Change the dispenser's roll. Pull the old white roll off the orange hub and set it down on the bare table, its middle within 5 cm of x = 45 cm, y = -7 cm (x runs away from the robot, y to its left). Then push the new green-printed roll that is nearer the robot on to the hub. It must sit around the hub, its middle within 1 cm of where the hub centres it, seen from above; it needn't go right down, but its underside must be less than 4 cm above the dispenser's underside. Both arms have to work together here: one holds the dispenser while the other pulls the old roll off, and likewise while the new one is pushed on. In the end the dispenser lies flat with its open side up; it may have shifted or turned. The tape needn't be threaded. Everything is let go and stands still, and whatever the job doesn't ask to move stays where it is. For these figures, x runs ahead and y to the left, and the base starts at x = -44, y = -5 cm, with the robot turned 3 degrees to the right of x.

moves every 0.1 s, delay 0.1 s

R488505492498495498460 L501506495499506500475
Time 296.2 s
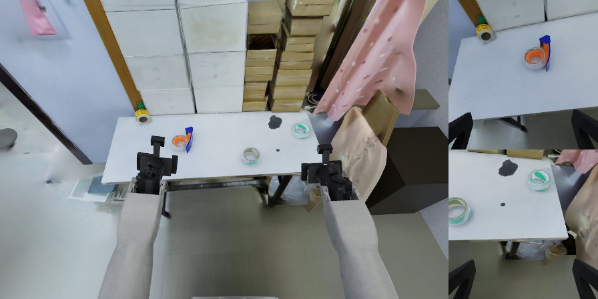C555 R588682359509561579599487498089e578651208 L440676365490557582598518500089e446651211 E500555

R477510485496489496460 L503512491498512500475
R478511485496489497460 L498512490498511502488
R485513483496491496461 L495512490497509503500
R481512482496489495477 L500512491497511501500
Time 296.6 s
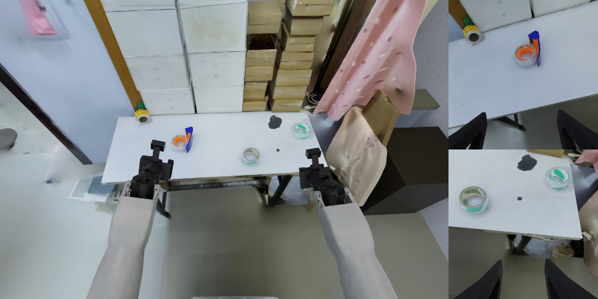C555 R578685355501564577598484511023e582651205 L440679361500559581597519487064e438650209 E500555

R480511482496488495493 L503512491498512501500
R477513481495488495500 L500513490498512501500
R478514480495488494500 L498516488497512501500
R479512482495488495500 L499514490497511502500
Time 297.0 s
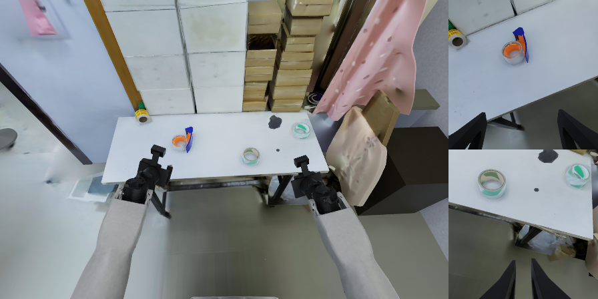C555 R567689348493568573594480529014e589650202 L442683358514560579593518470064e428647207 E500555

R479512482495488495500 L499513490497511502500
R478512482496488495500 L501513489498512501500
R479511484496489496500 L498513490498511501500
R479511483496489495500 L498515489497511501500
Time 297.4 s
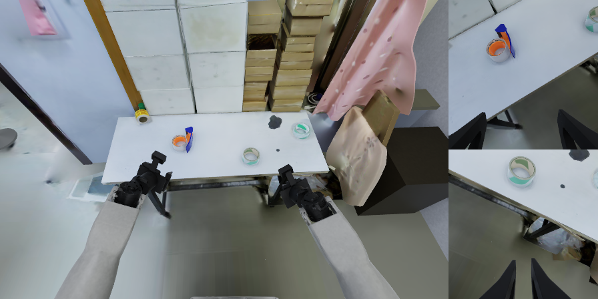C555 R555694340485574566586478545014e595648201 L442687354525562574587519455064e419644206 E500555

R478511483496487494500 L499514489497512501500
R479509486496488496500 L499512490497511502500
R481508487496489495500e509498507 L497512491498511502500
R478510485496488495500e507498508 L499512490498512501500
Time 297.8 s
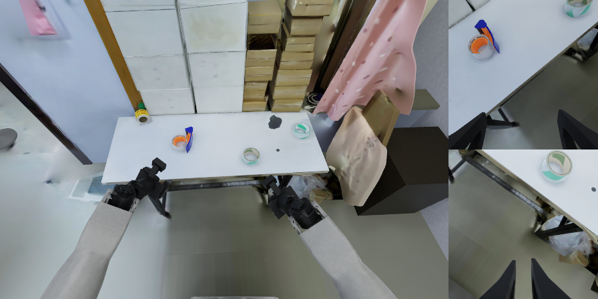C555 R545698333479578559577477559014e599647202 L443691350534565568580518443064e412641206 E500555

R479509487497489496500 L498513490497511501500
R477511485496488496500 L497512491497511501500
R479512485496488494500 L498511492498511501500
R481510487496489495500 L498509494499510502500
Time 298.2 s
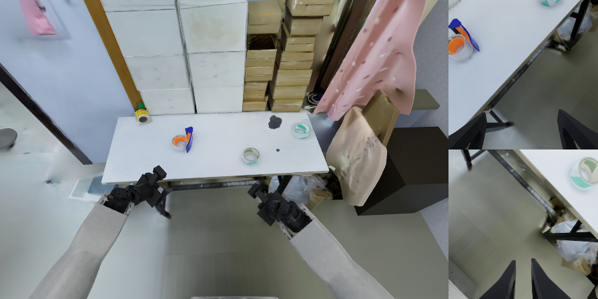C555 R532702325473583550563476574014e601646206 L444697344546568558568515428064e406637208 E500555

R482511488496489495500 L498510493498511502500
R480512486496488495500e500500513 L499511491498512501500
R482511488496489495500e497501511 L496510493498511501500
R479511486496489495500 L496510493498511502500
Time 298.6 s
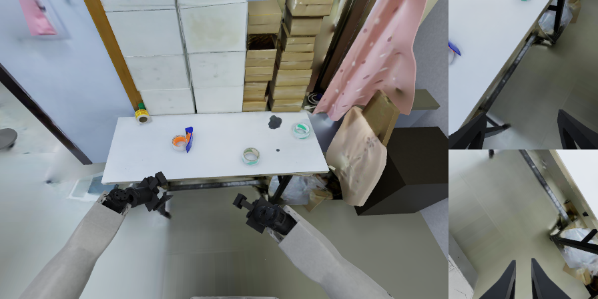C555 R524705319472587541551477583014e603646211 L445701340553569549557514419064e402635210 E500555

R474512484495487495500 L497511492498512502500
R476510487496488496500 L498510493498511501500
R482509492497490496500e491502514 L496510493498510501500
R479511489496489495500e488503512 L497510492498511501500
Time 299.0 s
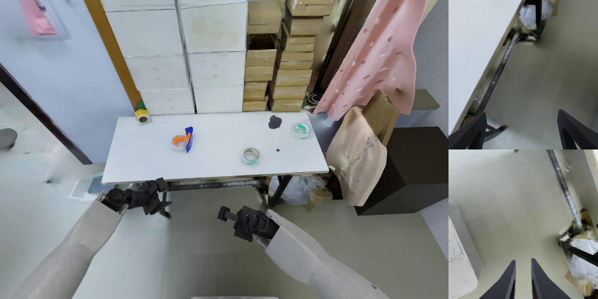C555 R512711311471591529532481593014e601646218 L445706336560571537542512410064e399633214 E500555

R476511487496489496500 L498510492498511501500
R472510485496488497500 L497510493498511502500
R474511487496488496500 L497510493498511502500
R478511491497489495500e482503514 L497509494498510501500
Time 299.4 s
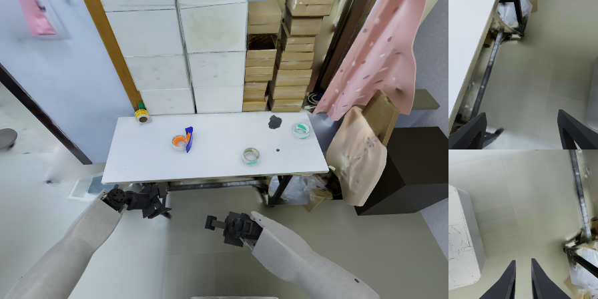C555 R501715303472594518516486598014e596647224 L446710331564573525526510404064e398632217 E500555

R475509494497489496500e477504514 L498510495498511501500
R469511490496488497500 L499512494498512501500
R473511490495488496500 L500510496498510501500
R473510496496489496500 L501510498498510501500
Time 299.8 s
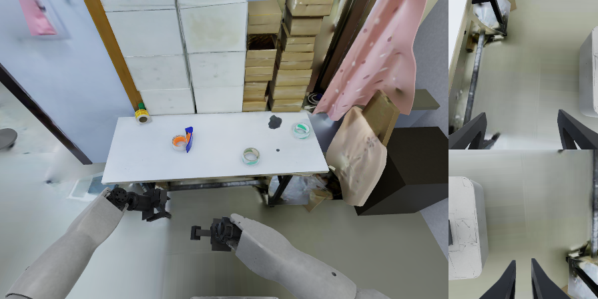C555 R489720297475596508499492600014e587648230 L446715328566574513511507401064e398631222 E500555

R471511499496488496500e467501517 L503512497498512501500
R473510500497489496500e466501513 L504511499498511501500
R467510495497491497500 L506509501499510501500
R469511496497493498500 L506509502499510501500
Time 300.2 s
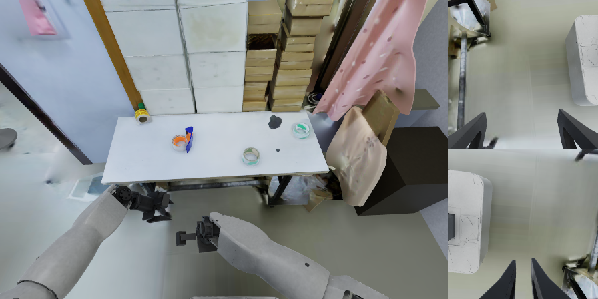C555 R477724296479598500484497599014e576648236 L448720325566575500495504400064e401632228 E500555

R473511500498495498500 L505509502498509500500
R481507501499497498500e474500501 L504506503499506500500
R486506501e478501496 L504505504499505500500
R487508497 L503505502499506501500
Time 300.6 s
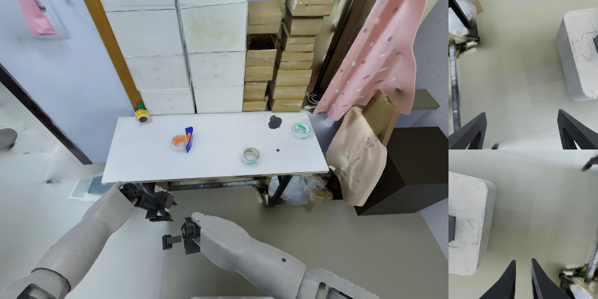C555 R468726297481598498479498598014e565648239 L451723325566575492485502401064e404633233 E500555

R489509495 L503504503499505501500
R492507497 L503503503499505500500
R494506498 L502503503499504500500
R496506499 L501503503499503501500
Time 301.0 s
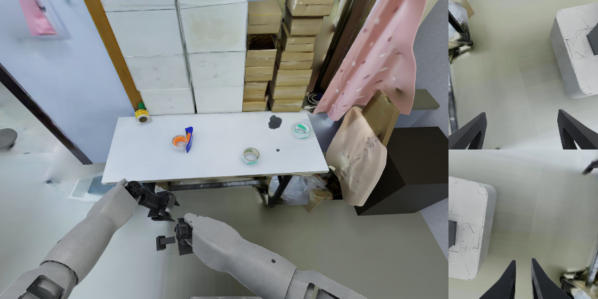C555 R463728295481598497479499598014e560648238 L452725326565575487479501402064e406633236 E500555

R496505499 L501502502500503501500
R496505499e490500495 L501502501500503500500
R496505500e490500495 L501502501499503500500
R497504497 L499502501
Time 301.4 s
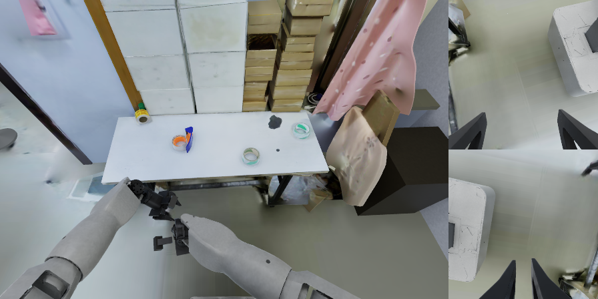C555 R460729296481598498480498598014e557648238 L453726326564575484475501403064e408634239 E500555

R501504497 L499500502
R504504498 L498500502
R505505498 L498500501
R504504498 L498500501
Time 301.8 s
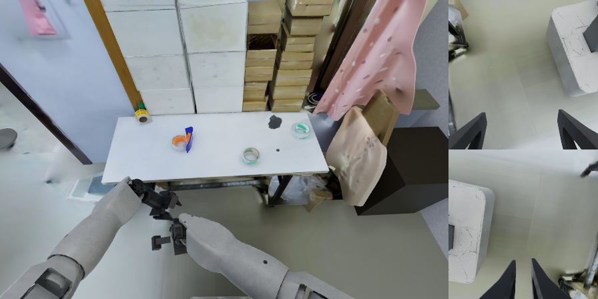C555 R459729296481598498479498598014e555647237 L453726326564575484475500403064e408634239 E500555

R504504498
R503503499
R503502499
R502501499
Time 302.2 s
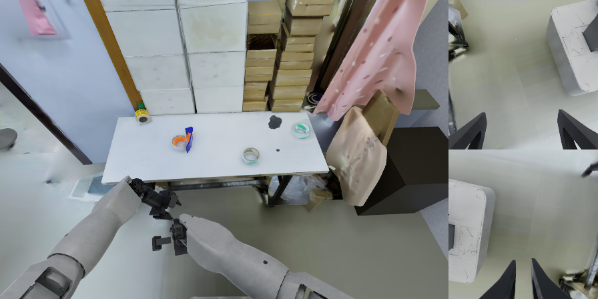C555 R460730295481598497479499598014e555648237 L453726326564575483474500403064e408634240 E500555

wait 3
B504503497
B508506495
B511509494
B514511492
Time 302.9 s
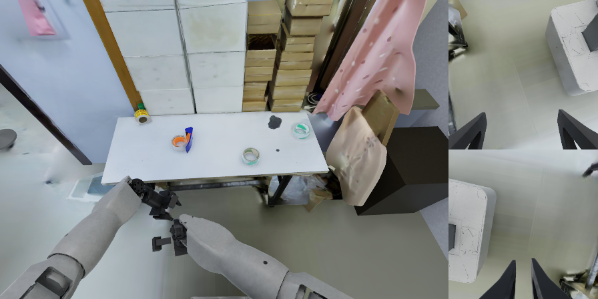C556 R456731295481598497480499598014e551649236 L450727326564575483473500404064e404635241 E500555

B516512492
B516512491
B516512492
B516513492
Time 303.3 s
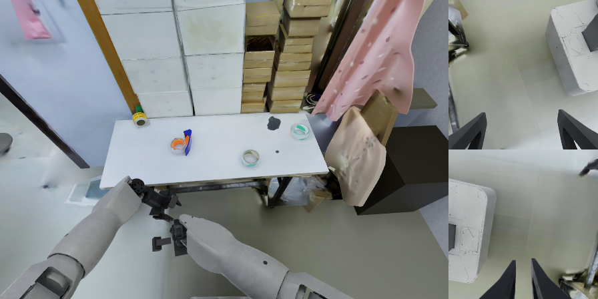C556 R466728297481598497480499598014e560645238 L459724328564575483473500404064e413632243 E500555

B516513492
B516513492
B516513492
B516512491
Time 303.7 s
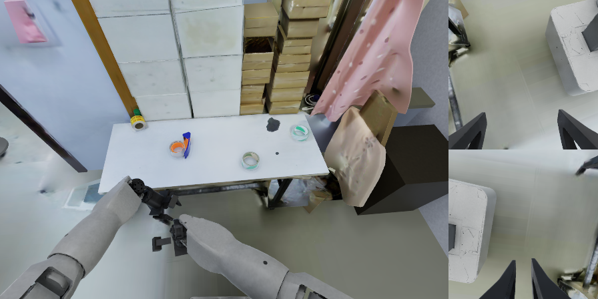C555 R462733293481598497480499598014e557650234 L456729325564575483473500404064e410636239 E500555

B516512491
B516512492
B516512492
B516513492
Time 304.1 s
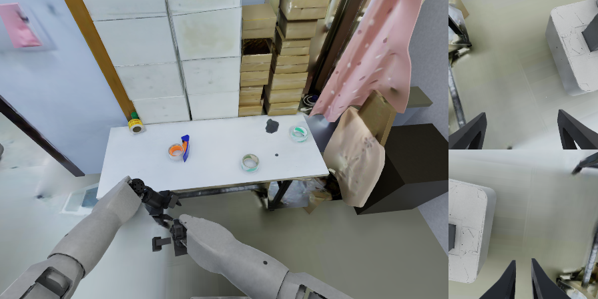C554 R462726299481598497479499598014e558644241 L456722331564575483474500403064e411630244 E500555

B516513492
B516513492
B516513492
B516512492
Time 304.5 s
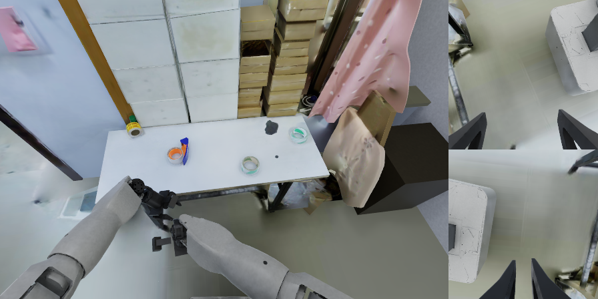C555 R460729301481598497479499598014e555647242 L454726332564575483474500403064e408633246 E500555

B516512492
B516512492
B516512492
B516513492
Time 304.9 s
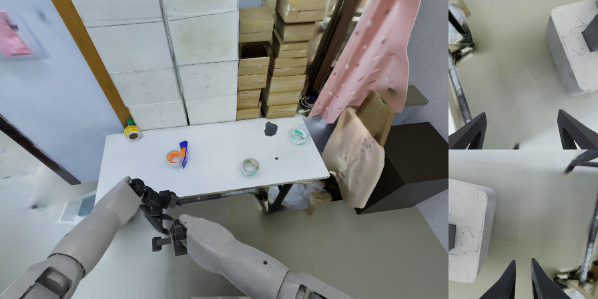C555 R459728300481598497479499598014e554646242 L452724331564575483474500403064e408632245 E500555

B516513492
B516513491
B516513491
B516513492
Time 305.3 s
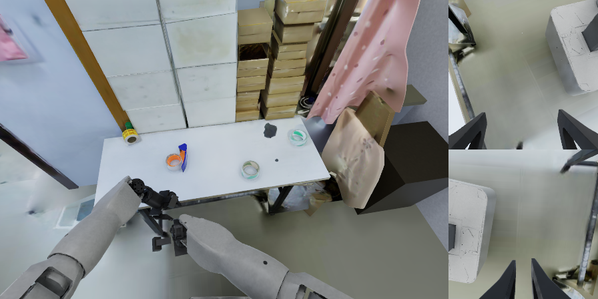C555 R463731294481598497479499598014e558648236 L456727326564575483474500403064e411634239 E500555

B516512492
B516512492
B516512492
B516513492
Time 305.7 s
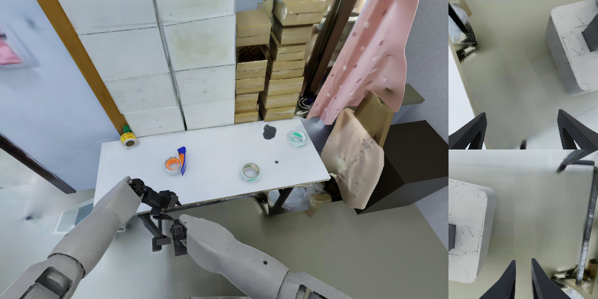C555 R461730298481598497479499598014e556648240 L454726329564575483474500403064e409634243 E500555

B516513492
B516513492
B516513492
B516513491
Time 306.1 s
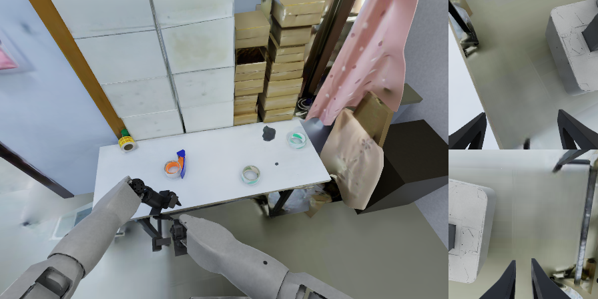C555 R460727298481598497479499598014e555645240 L453724329564575483474500403064e408631243 E500555

B516512491
B516512492
B516512492
B516513492
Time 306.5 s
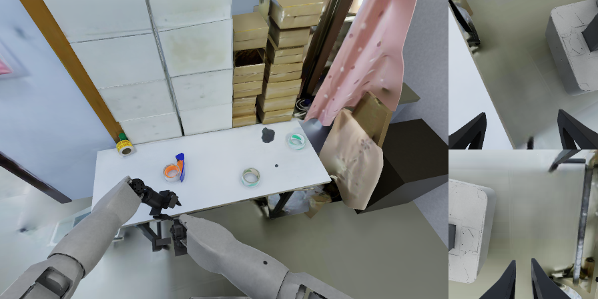C556 R464731295481598497480499598014e559649236 L457727326564575483474500404064e412635240 E500555

B516513492
B516513492
B516513492
B516513492
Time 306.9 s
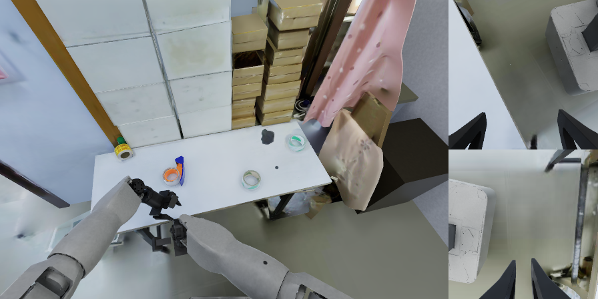C555 R462729296481598497479499598014e557647237 L455725327564575483474500403064e410633241 E500555

B516513492
B516513492
B516512492
B516512491
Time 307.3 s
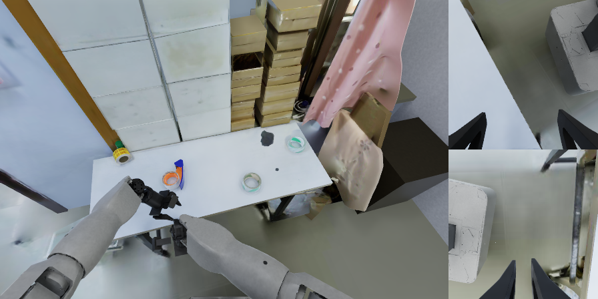C555 R460730296481598497479499598014e555647237 L453726327564575483474500403064e409634240 E500555

B516512492
B516513492
B516513492
B516513492
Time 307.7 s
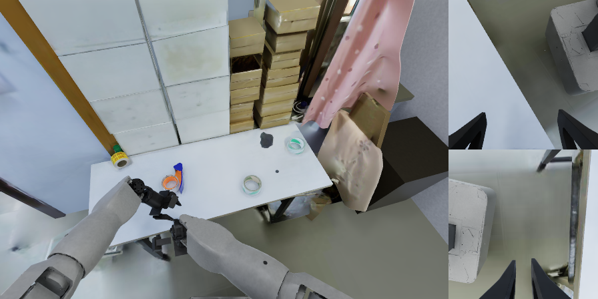C555 R464728300481598497478499598014e560646243 L457724331564575484475500403064e413632245 E500555

B516513492
B515513492
B515513491
B515513491
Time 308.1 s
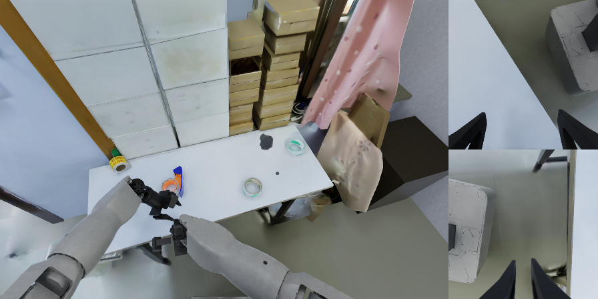C556 R463729294481598497480499598014e557647236 L456726325564575483474500404064e411633240 E500555

B516512492
B516512492
B516512492
B516513492
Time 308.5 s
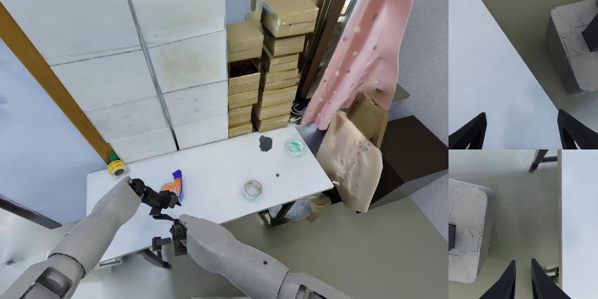C555 R464731296481598497478499598014e559649238 L457727327564575484475500403064e412635241 E500555

B516513492
B516513492
B516513492
B516513491
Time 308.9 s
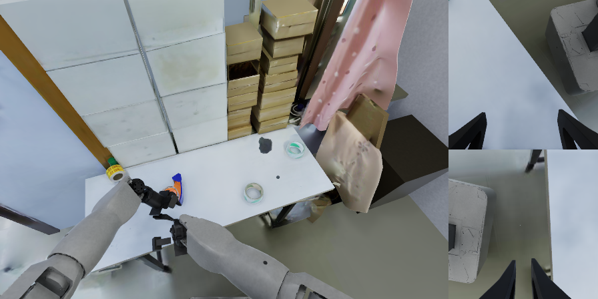C555 R461728298481598497479499598014e556646240 L454724330564575483474500403064e409632243 E500555

B516513491
B516513492
B516513492
B515513492
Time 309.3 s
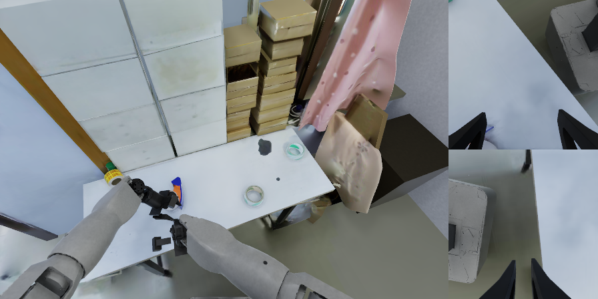C555 R460725297481598497480499598014e554643237 L454721328563575482473500404064e407629242 E500555

B515513492
B515512492
B516512492
B516512492
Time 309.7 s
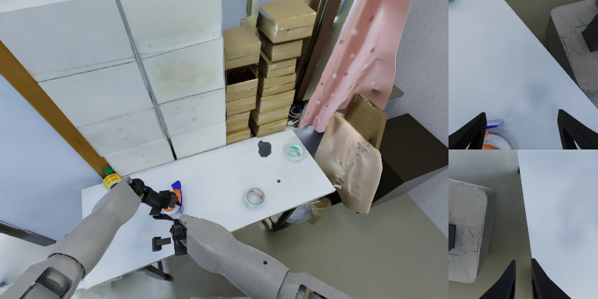C555 R461730297481598497480499598014e556647238 L455726328564575483474500404064e409634242 E500555

B516513492
B516513491
B516513491
B516513492
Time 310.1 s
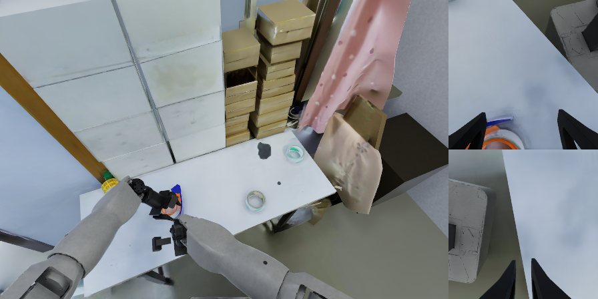C556 R457732292481598497479499598014e553650235 L450728324564575483475500403064e406636237 E500555

B516513492
B515513492
B515513492
B515513492
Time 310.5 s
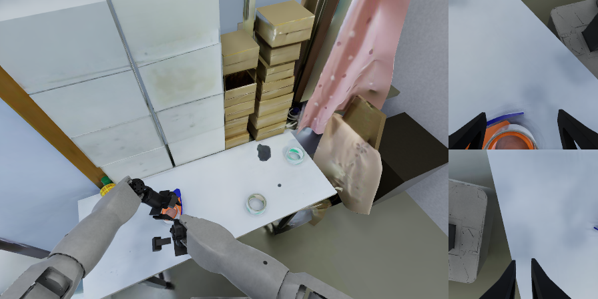C555 R462729297481598497479499598014e557646239 L455725328564575483474500403064e411633242 E500555

B516513492
B516513492
B516513492
B516513492
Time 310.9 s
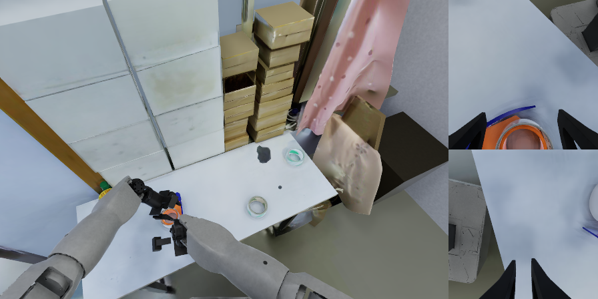C555 R461729297481598497479499598014e556647239 L454725328564575483474500403064e409633242 E500555

B516513492
B516513491
B515513491
B515513492
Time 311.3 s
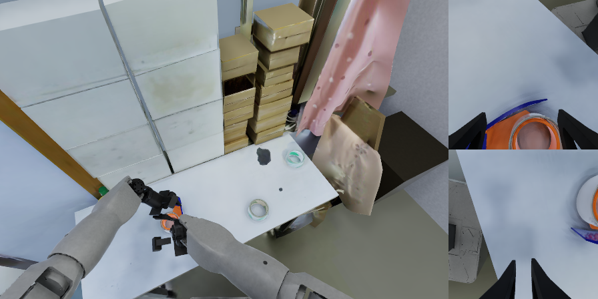C555 R458728302481598497478499598014e553646245 L451724333564575484475500403064e406632247 E500555

B515513492
B516513492
B516513492
B516513492
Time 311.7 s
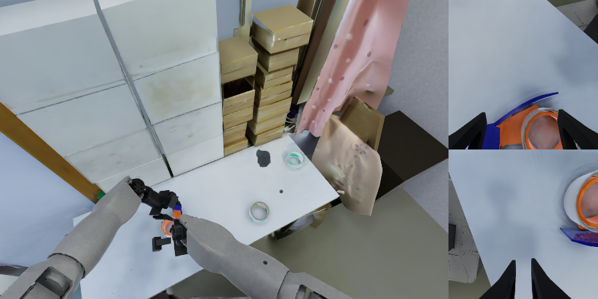C556 R462733295481598497479499598014e557650237 L456729326564575483474500403064e411637240 E500555

B516513492
B515512492
B515512492
B515513492
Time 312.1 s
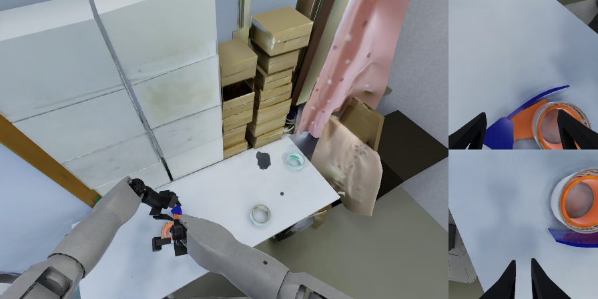C555 R463728297481598497480499598014e558646238 L457724328564575483473500404064e411632242 E500555

B516513492
B516513491
B512510494
B508507496
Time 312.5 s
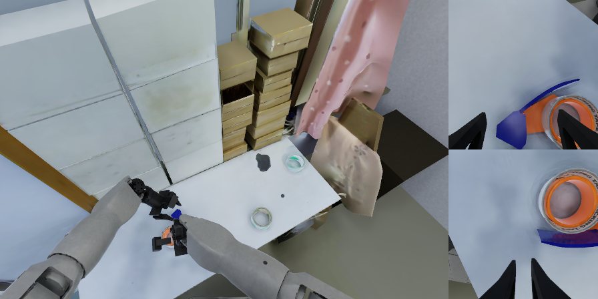C555 R460727298481598497479499598014e555645240 L453724330564575483475500403064e409631242 E500555

B504504498
hold
hold
hold
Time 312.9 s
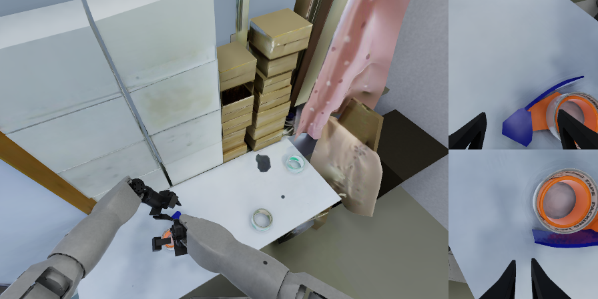C555 R460727297481598497478499598014e555645240 L453724328564575484475500403064e409631242 E500555

R498505497 L498506497500499500500
R497509496 L496510496500498500500
R498511495 L495512495
R496508493 L497510496500498500500
R495505494 L499508496
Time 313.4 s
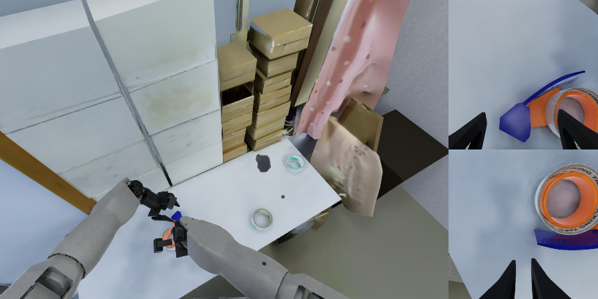C555 R460731296482598497478499598014e555645239 L451726328564576485477501403064e409632242 E500555

R496505496 L499509495
R497506496 L498509495500499500500
R497506495 L498508496
R497505495 L499507495500499500500
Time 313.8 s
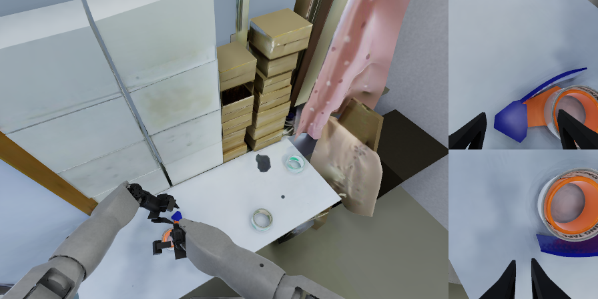C555 R460733295482598497478499598014e553645238 L450729327564575486478501402064e410632241 E500555

R498503496 L500505497
R498501498 L501503497
R498500499 L501501498
hold
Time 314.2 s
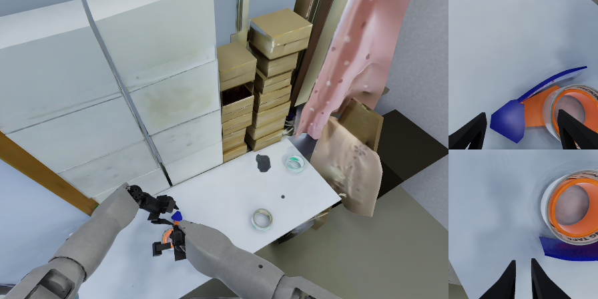C555 R459734294482598497478499598014e552645238 L450730326564576487479501402064e410632241 E500555

L500502498
L500502499
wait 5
R489499503 L502507508
R479498506 L503515515499501500500
R481495505 L504511513
R489493507e497497510 L507497514e508500512
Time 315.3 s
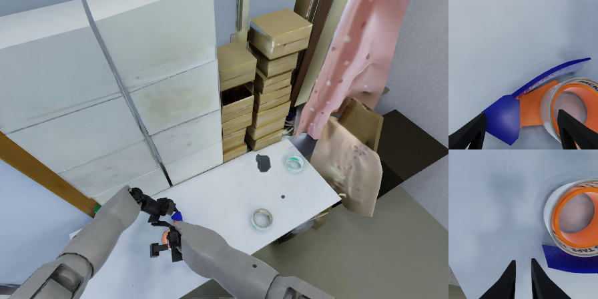C555 R454735294482598495478501598014e548644239 L450737327563576485479498402064e414633245 E500555

R490496508 L505503509501501499500
R497499510e499496512 L498507504e506500508
R494500508 L497510503
R496498506e499497510 L502504504e506500506
